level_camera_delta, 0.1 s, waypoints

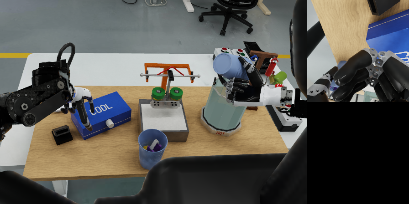R 267 464 637, -49 -41 77, -57 82 7, 66, tips -47 113 182, -47 196 194, -54 128 145, -73 134 134, -93 140 125. L -116 615 535, 52 85 -12, -8 19 98, 74, tips 33 92 189, 34 196 197, 41 122 149, 63 127 142, 84 130 134. Camera 742, 7 70 71, 99 -10 0

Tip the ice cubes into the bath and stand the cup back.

R511496509489506518457t500500500 L500500500500500500505t500501500i500499500m500500500
